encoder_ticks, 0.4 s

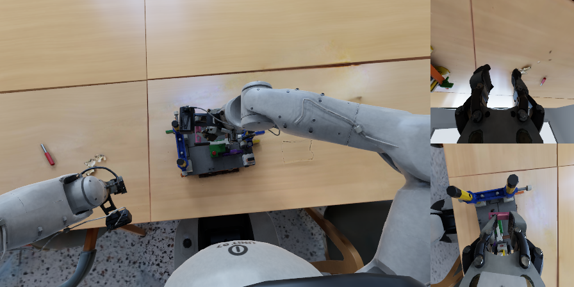R joints 25 -71 -33 -90 7 -21 26, 431 65 227, 5 62 -79, 100 -9 0, 23. L joints -57 -52 99 -125 111 -18 4, 278 376 124, 9 6 -99, -28 96 3, 42. Camera 238 32 909, 20 -2 -98, -9 -100 0
2336,1243,1672,1029,2130,1814,2349,23,1399,1461,3173,624,3312,1838,2092,42

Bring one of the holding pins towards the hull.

2311,1197,1715,1034,2113,1798,2370,0,1400,1495,3235,688,3351,1885,2089,43
